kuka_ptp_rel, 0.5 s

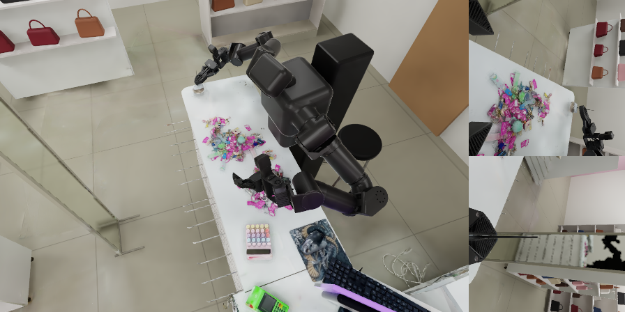R joints 60 -42 -40 -76 -61 -30 63, 214 -599 91, 89 35 -29, 36 -93 0, 2. L joints 33 53 47 -152 48 42 -63, 262 153 246, 15 -86 -50, -98 -17 0, 102. Camera 543 694 1226, -23 -51 -83, -91 41 0

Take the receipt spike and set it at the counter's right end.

R: PTP_REL {A1 -3.20, A2 -0.20, A3 2.31, A4 3.35, A5 0.71, A6 -1.16, A7 1.27}
R: GRIP(50.0)
L: GRIP(102.7)
